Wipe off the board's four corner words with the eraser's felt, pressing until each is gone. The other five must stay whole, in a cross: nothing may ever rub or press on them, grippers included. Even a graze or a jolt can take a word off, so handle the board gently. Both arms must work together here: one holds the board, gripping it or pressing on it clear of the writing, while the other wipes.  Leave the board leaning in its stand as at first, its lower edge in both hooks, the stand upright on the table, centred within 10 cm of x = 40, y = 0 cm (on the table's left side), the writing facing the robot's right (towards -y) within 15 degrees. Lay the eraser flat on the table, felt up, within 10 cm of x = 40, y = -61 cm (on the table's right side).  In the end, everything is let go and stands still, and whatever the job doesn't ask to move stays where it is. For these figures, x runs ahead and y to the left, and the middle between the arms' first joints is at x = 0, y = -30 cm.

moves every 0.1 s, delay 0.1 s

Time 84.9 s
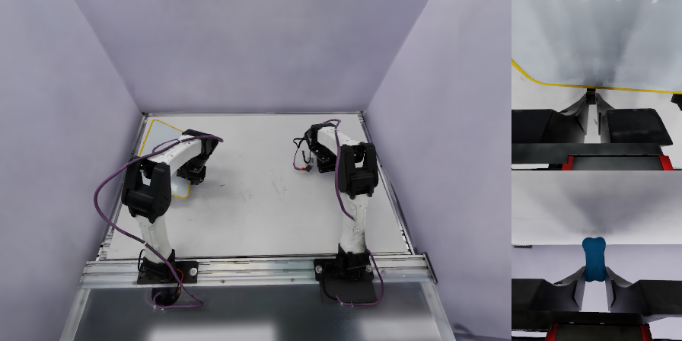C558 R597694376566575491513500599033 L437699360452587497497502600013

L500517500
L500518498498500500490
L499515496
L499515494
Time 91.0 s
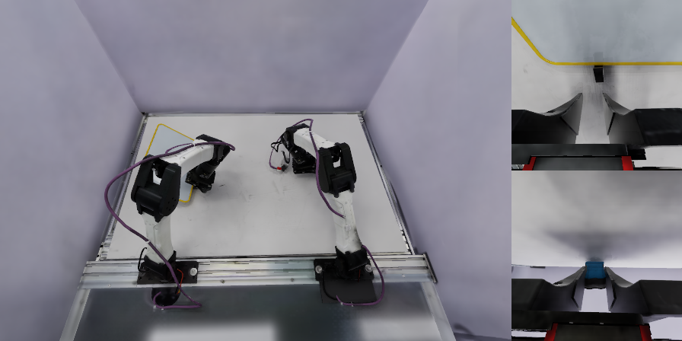C558 R571706378551586492513501599033 L445702356450586495507509599035

R494508503502499514500 L499482521511504506500
R496504503502499511500 L499482521511503506500
R498501503503499508500 L498482521511503506500
R500499504503499506500 L498484519510503505500
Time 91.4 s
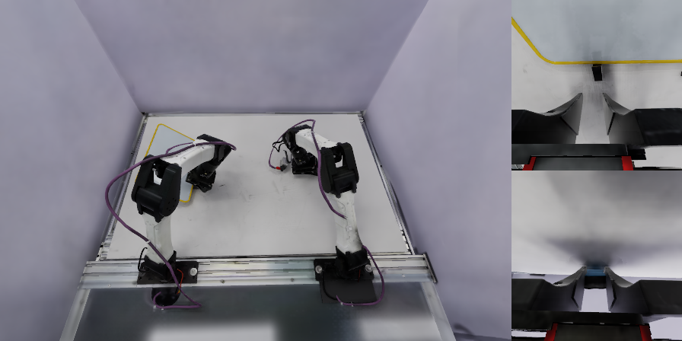C558 R569709378544590492513502599033 L446701357449586498508507599035

R500499503503500506500 L496489513507502505500
R500498504503500506500 L495493508505501504500
R499498503503500506500 L497496505503500502500
R498498503502500505500 L499498502
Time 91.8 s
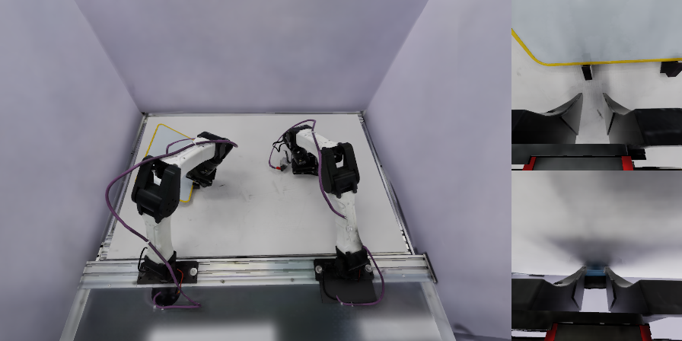C558 R569709378542590493512502599033 L445698361445584504510502599035

R499499503502500503500
R500499502
R501499501
hold
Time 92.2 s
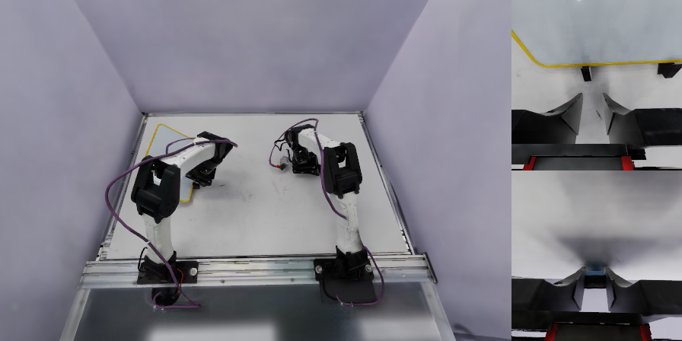C558 R569709379538592494513501599033 L445698361445583505510501599035

R501498500
R502498500
R501499500
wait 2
R500499500500500500514 L502498499500502501500
R499499500500500500508 L503496498501504502500
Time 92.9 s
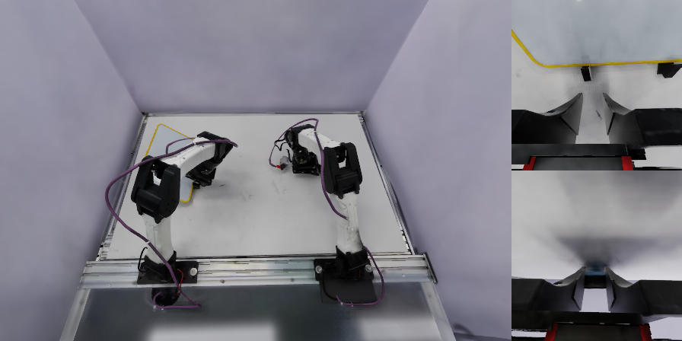C558 R569709379538592494513501599034 L445698361445583505510501599035

R499499500500500500524 L505490495502508504500
R500499500500500500516 L505485492503512507500
R500497500500500500514 L505480488503517511500
R500494500 L504479484502520515500
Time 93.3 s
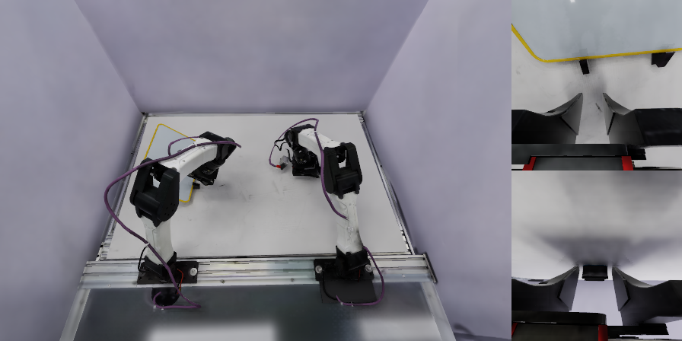C558 R568709379538592495513501599059 L449694361445582513516496599035

R500486499 L502480481501522518500
R500479499500500501500 L500480480500523520500
R500465496501502504500 L497480479500523521500
R500454493501503507500 L496478480500523522500
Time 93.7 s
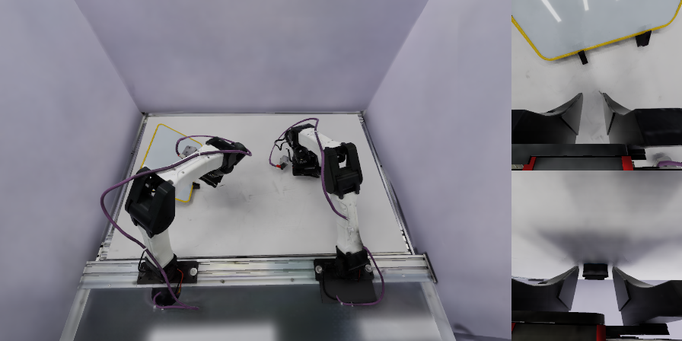C558 R568707379537593495513501599059 L454685357442575530537491593035

R500449489501504510500 L494482483500520520500
R501452486501504511500 L493486487499516519500
R501461484499504511500 L491492490499512517500
R499475486497502508500 L489498492498509514500
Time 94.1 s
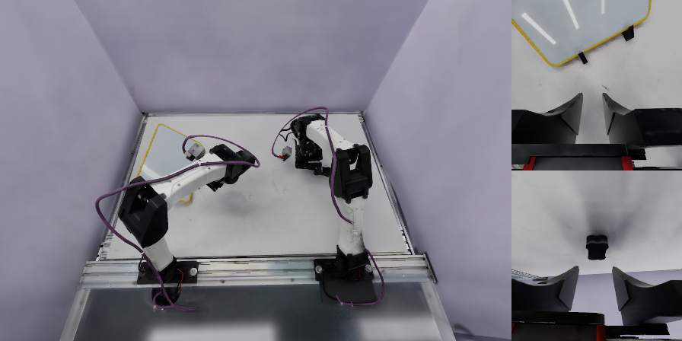C558 R568693378528596498517497599059 L457678353441567545554492584035

R498482487497502507500 L489501493497507512500
R498485489497502506500 L489502494497505511500
R499484490498502506500 L491502496497505510500
R499482491499502506500 L492504495497504509500
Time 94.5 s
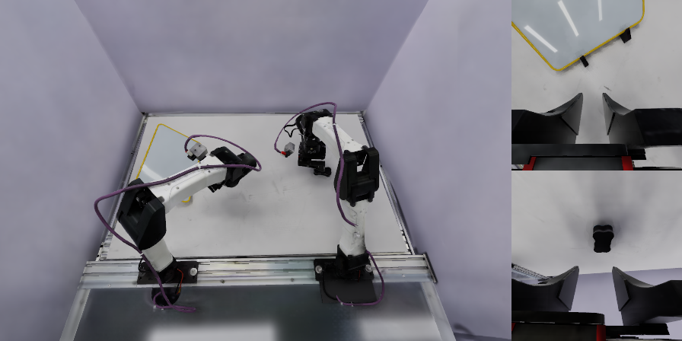C558 R568688375522598497519499598059 L456676352440563548559494581035

R499483493500501505500 L492504495497504509500
R499486494500501504500 L492504495497504508500
R498487495499501504500 L491504496497503508500
R499488495499501504500 L491505496497503508500
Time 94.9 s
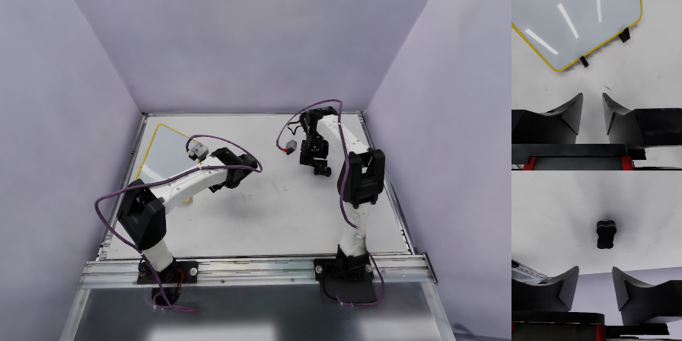C558 R568685373517598497521499598059 L457675352440563549560495580035

R499487495499501504500 L490506496497502508500
R500489495 L491506496497502508500
R499491496 L492505496497502506500
R499493497 L495504498498501505500
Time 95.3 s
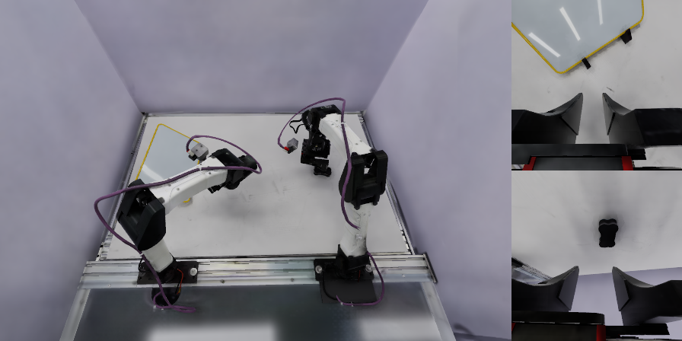C558 R568683373514599497522500597059 L455676351438561550561498579035

R499494498 L497503499499501503500
R499495498
R500495498 L500502500
R500495499 L501502500
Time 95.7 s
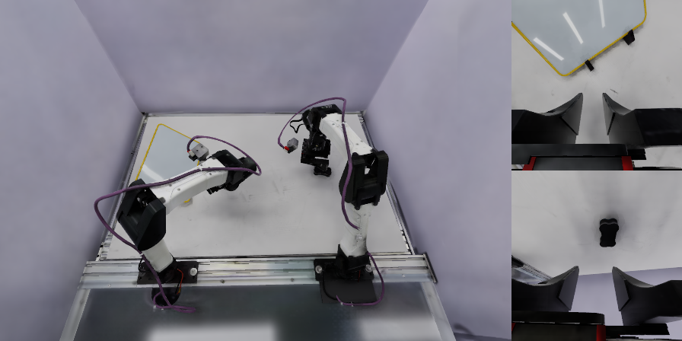C558 R568682372514599496522500597059 L454676351437559550562501578035

R500496499 L501502501
R500497500 L501502501
L501502501
L501502501
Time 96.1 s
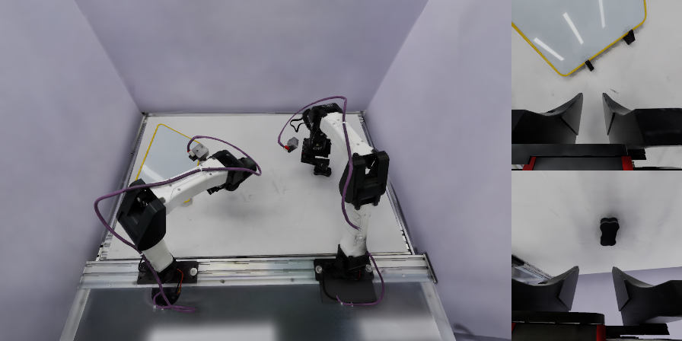C558 R568681372513599496522501598059 L454676351437559550562501578035

L501502501
L501502501
hold
hold
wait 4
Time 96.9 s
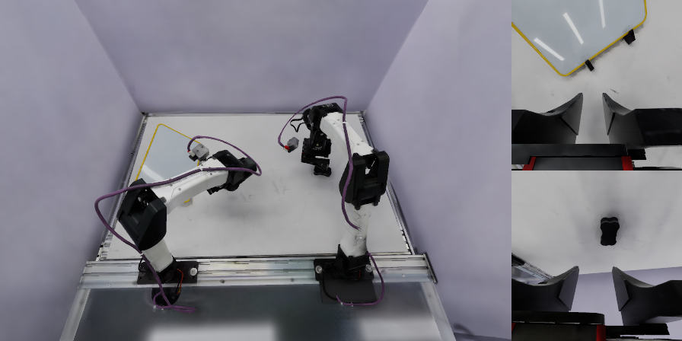C558 R568681372513599496522501598059 L454676351437559550562501578035

hold
hold
hold
hold
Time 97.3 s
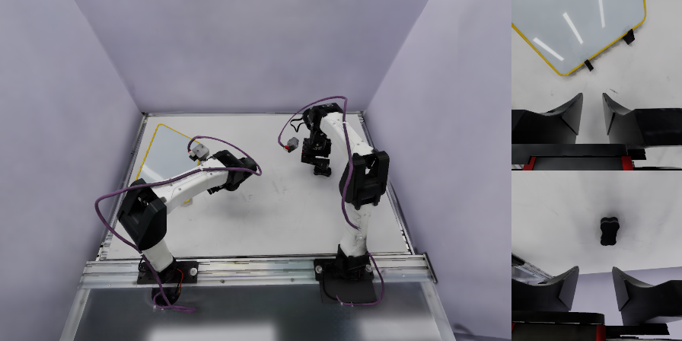C558 R568681372513599496522501598059 L454677351437559550562501578035

hold
hold
hold
hold
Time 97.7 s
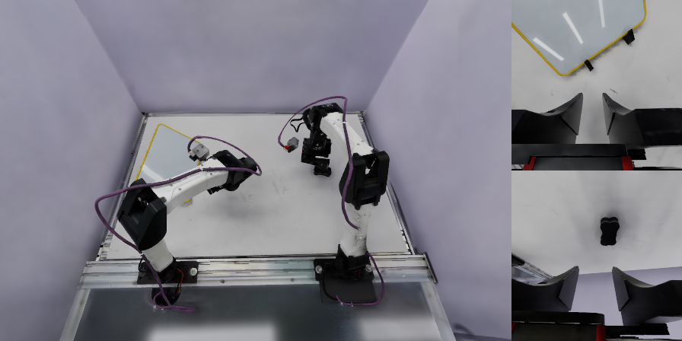C558 R568681372513599496522501598059 L454677351437559550562501578035

done
